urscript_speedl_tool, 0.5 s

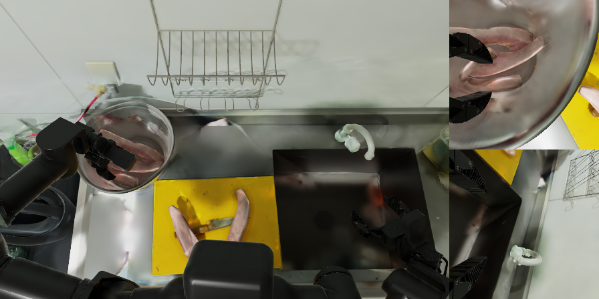R 450 1069 212, -33 55 76, 92 -1 40, 105. L -336 1120 337, 8 100 -6, -46 -2 -89, 53. Camera 1239, 2 94 34, 100 -2 0

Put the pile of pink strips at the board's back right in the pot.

speedl(in_tool([0.000, 0.000, 0.000, 0.00, 0.00, 0.00]), a=5) # right
rq_move(0) # right
speedl(in_tool([0.127, 0.012, -0.171, -0.02, 0.01, 0.25]), a=5) # left
rq_move(126) # left
